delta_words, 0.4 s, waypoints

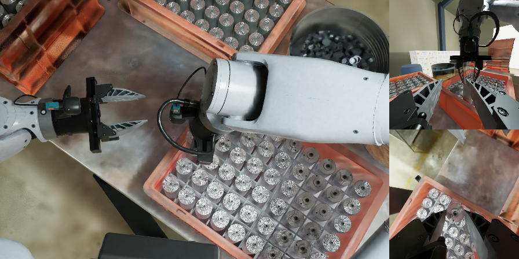R 1 806 232, -25 97 2, 9 0 100, 32. L -100 761 270, 99 1 13, 13 0 -99, 47. Camera 999, 0 96 29, 100 0 0

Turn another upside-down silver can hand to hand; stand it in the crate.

R down 49 near 2 tipaway 0 close 12 L right 0 open 1
